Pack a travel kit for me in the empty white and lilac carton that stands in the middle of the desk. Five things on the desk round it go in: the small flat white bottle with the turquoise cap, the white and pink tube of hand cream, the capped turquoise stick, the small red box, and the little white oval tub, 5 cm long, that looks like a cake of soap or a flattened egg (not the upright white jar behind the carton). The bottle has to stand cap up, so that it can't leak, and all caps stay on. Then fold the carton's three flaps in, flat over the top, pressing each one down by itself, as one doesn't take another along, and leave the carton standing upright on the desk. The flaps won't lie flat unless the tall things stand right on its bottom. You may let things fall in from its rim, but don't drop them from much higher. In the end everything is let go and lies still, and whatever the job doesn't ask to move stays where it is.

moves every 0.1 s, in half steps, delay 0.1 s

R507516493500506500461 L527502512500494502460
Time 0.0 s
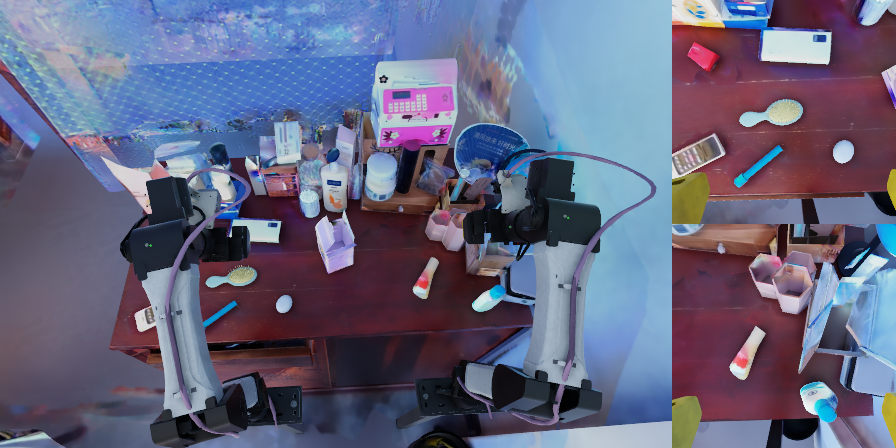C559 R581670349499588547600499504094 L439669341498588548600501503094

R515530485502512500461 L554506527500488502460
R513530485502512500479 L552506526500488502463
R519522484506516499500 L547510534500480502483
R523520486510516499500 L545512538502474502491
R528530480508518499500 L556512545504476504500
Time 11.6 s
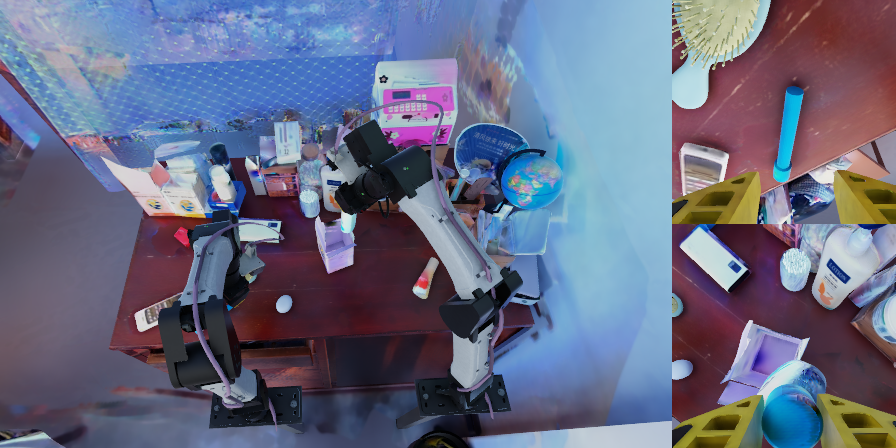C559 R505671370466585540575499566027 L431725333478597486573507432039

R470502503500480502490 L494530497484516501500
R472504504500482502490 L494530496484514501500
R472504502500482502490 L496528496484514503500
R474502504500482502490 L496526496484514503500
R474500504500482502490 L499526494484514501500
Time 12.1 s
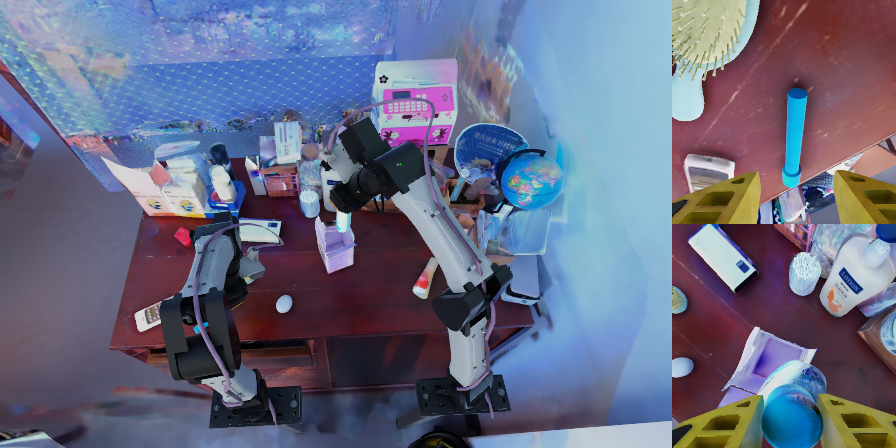C559 R502672372464586537571499571027 L429728333476596483567504426039

R478500500500486502490 L501520494486510501500
R484500497500488502490 L503516494488506499500
R488498495500490502490 L502514496490504499500
R488498495500492502490 L502514496492504499500
R488498495500492502490 L504514496492504499500
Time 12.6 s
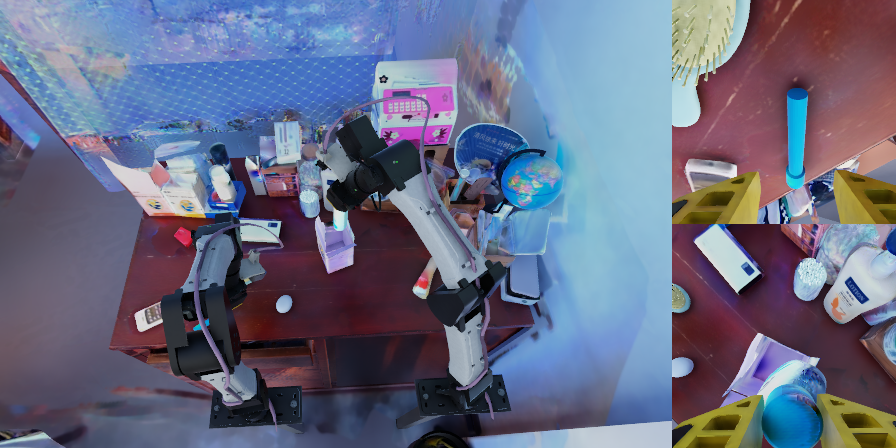C559 R501673372463586536568499573027 L429729333475595481565502424039

R488498495500494504490 L504510496492502499500
R490498497500494502490 L502506496
R492498497
R494498499
R496500498
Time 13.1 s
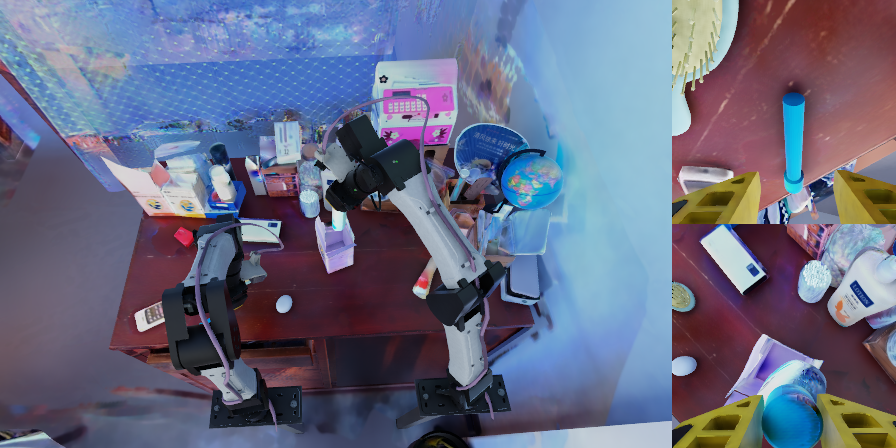C559 R500672372461585535566499575027 L429731333475594479564500423039

hold
hold
hold
hold
hold
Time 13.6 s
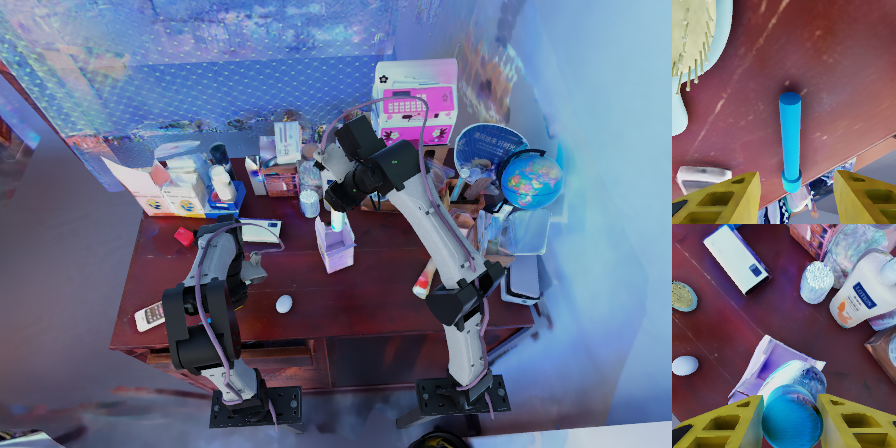C559 R499672372461585535566499576027 L429731332475594478564499423039

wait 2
R500530502
R498560502
R496578502
R492558505509502507490
R489526515519502514490
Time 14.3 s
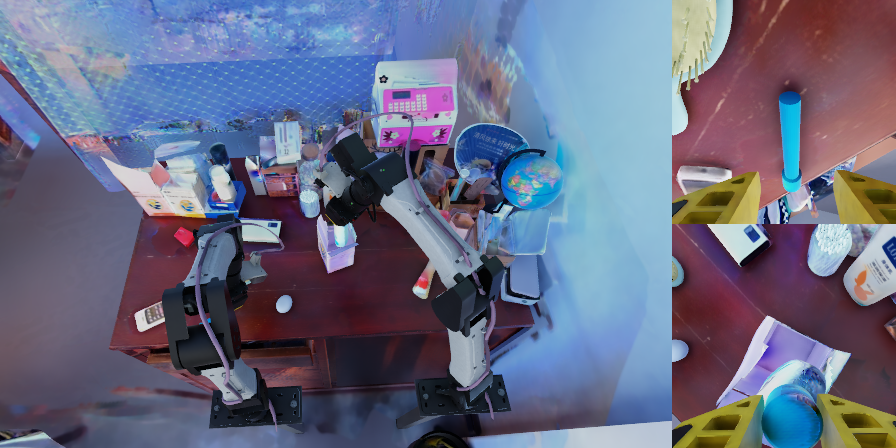C559 R500691370466590526565502576027 L429731332475594478564499423039

R492512517521502514490
R494490518519502514490
R496490518517502511490
R501492514515502511490
R505500508511502509490
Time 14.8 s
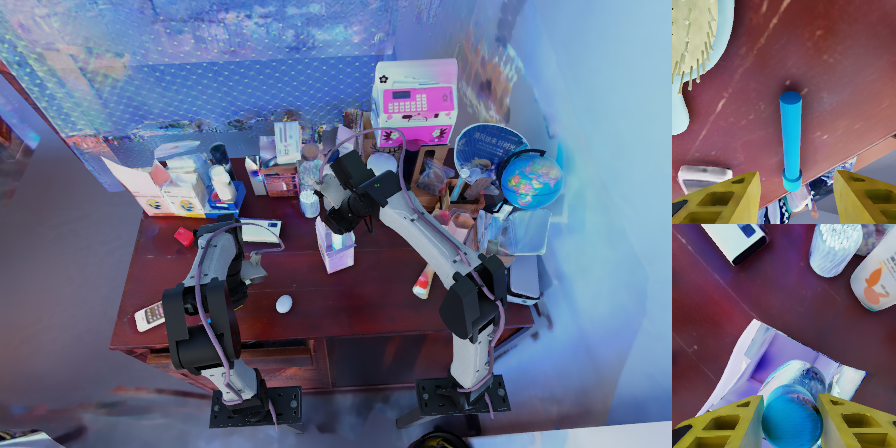C559 R499698372464588530565501576027 L429731332475594478564499423039

R505492506511502509490
R503486508511502509490
R503482508511502509490
R505482506511502509490
R508484505509502507490
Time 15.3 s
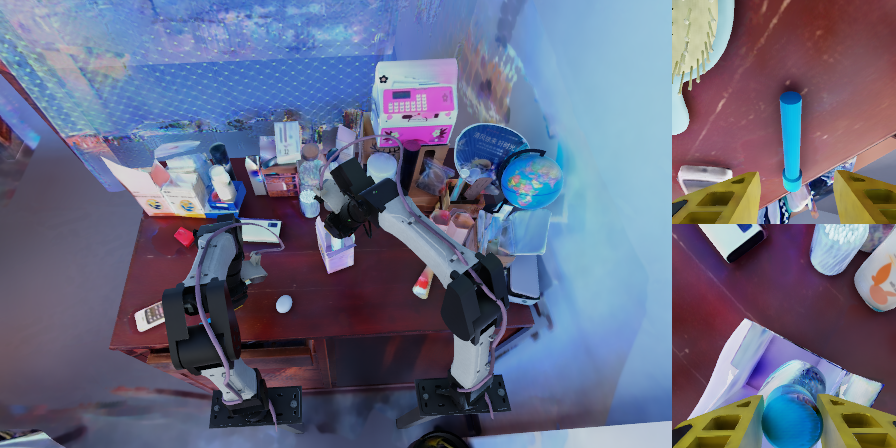C559 R498703372463588531565501576027 L429731332475594478564499423039

R508488503507502507490
R510492503508502505490
R510492501506502504490
R510488501506502504490
R510484501506502504490
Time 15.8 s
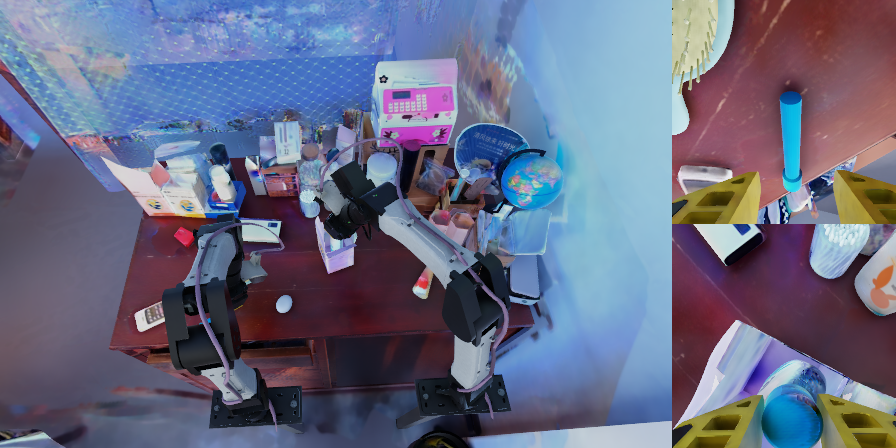C559 R498705373462587532565500576027 L429731332475594478564499423039

R510482501506502504490
R510482499506502504490
R510480499506502504490
R510480501504502504490
R508482503
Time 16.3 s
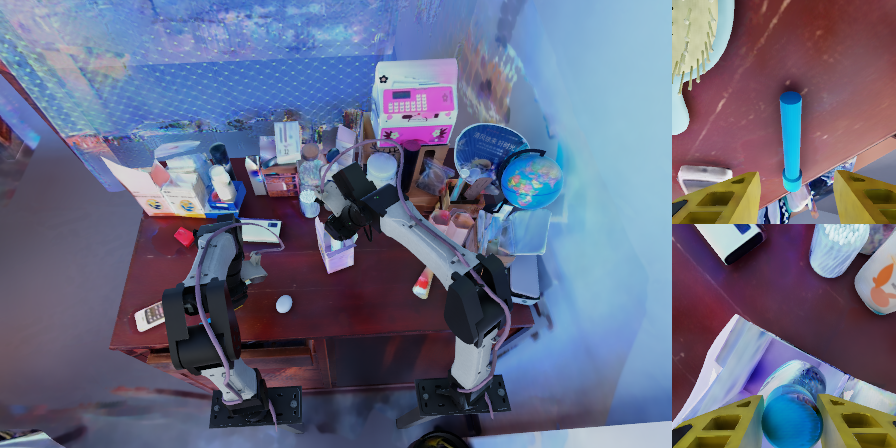C559 R499704372462586533565500576027 L429731332475594478564499423039

R504490504
R500496502
hold
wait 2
R500500500500500500514
R500500500500500500507
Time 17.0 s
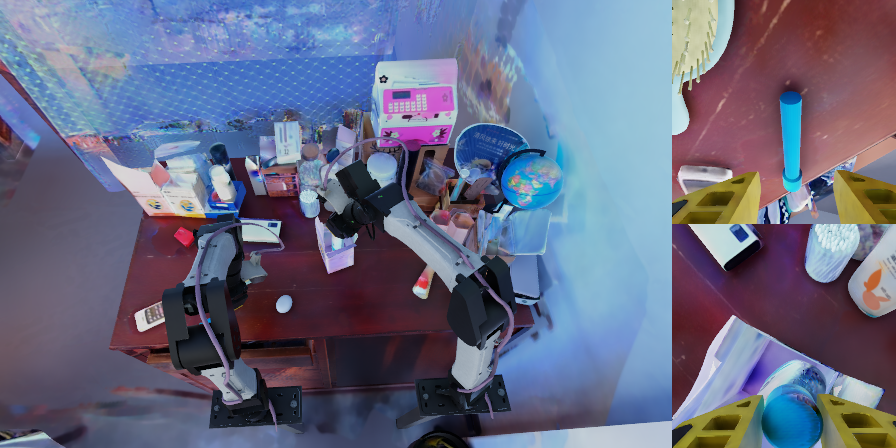C559 R499702373461585534566500575027 L429731332475594478564499423039

R500500500500500500505
R502504498
R502508496
R502508496
R502508496
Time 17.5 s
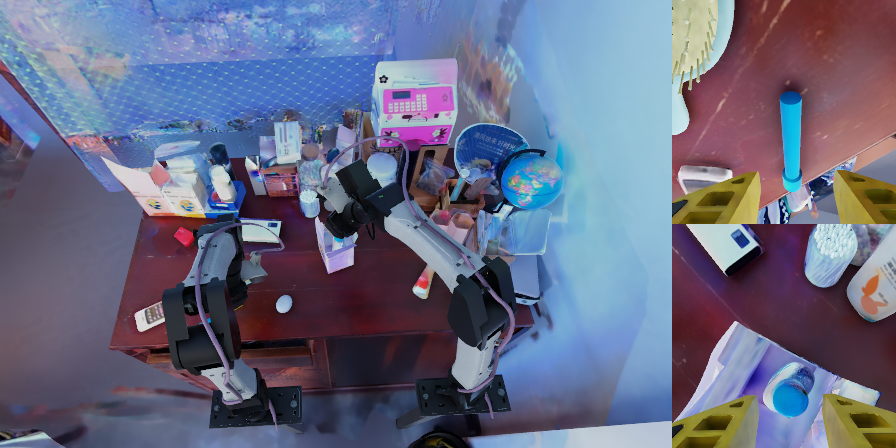C559 R499701373460585535566500575033 L429731332475594478564499423039

R515494489499492492500
R528482482497484486500
R547472472498472478500
R561458467498464474500
R571466462499458470529
R576478454497454466529
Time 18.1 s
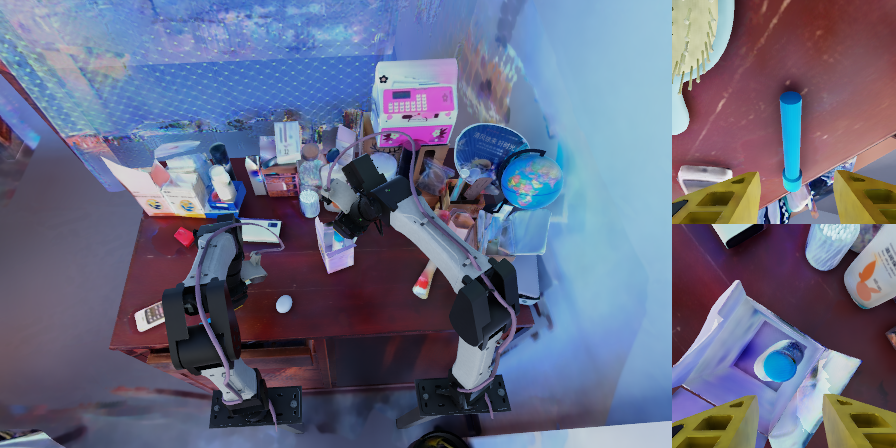C559 R506697370465589530554494584046 L429731332475594478564499423038

R579496448495452463516
R581506449495450463500
R582514453495450463500
R586524455495452461500
R586536457493452459500
